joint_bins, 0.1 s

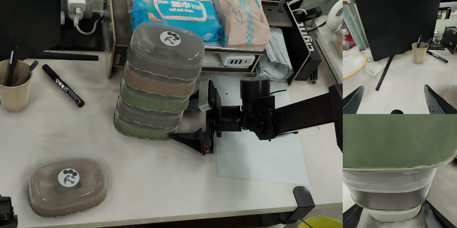R joints 8 131 70 20 -61 -39, 453 -80 22, 22 92 -33, 97 -23 1, 81. L joints 1 2 1 -5 -6 2, 244 328 143, 98 12 -13, 12 -99 -4, 88. Camera -105 192 772, 59 -27 -76, -17 -96 21

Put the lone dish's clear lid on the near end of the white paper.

129 126 120 140 133 136 223 128 128 128 128 128 128 255
